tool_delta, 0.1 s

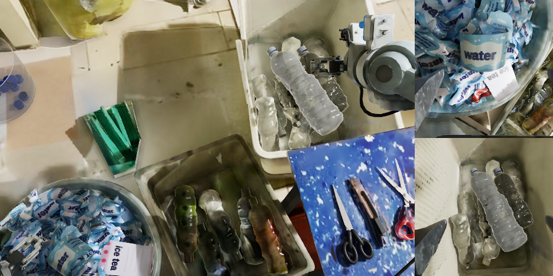R 289 769 499, -3 82 57, 100 0 6, 101. L -351 875 75, 19 93 30, 50 -36 79, 101. Camera 1185, 0 93 38, 100 0 0

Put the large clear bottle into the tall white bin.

done
